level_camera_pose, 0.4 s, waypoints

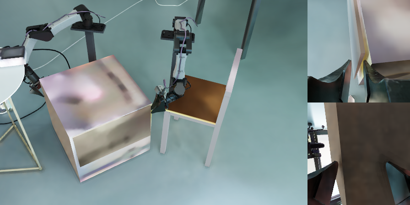R -607 1465 1444, 64 63 -44, 60 -6 80, 86. L 42 1382 1236, -89 26 -38, -40 -4 91, 21. Camera 1802, 3 73 68, 100 -4 0
R348866611564563456560494580086 L510846559411526462460496591021

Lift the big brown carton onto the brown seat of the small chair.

R350866609565561455559496581087 L507846557412527462459495591021
